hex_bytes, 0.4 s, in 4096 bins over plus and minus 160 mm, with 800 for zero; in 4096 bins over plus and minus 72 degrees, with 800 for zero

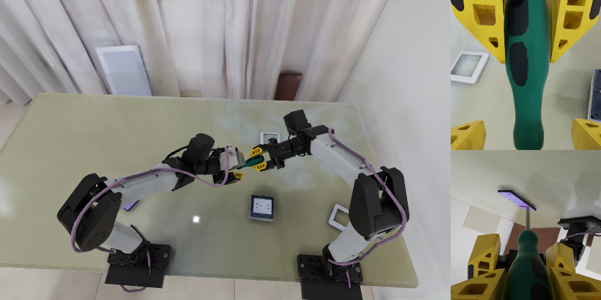R 98 716 411, -84 54 -6, 28 35 -89, 29. L 42 737 404, 82 51 27, 20 19 -96, 57. Camera 895, 0 84 54, 100 0 0

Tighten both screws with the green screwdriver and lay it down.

8127FF80080080A800FFF80F8037FD802805800000
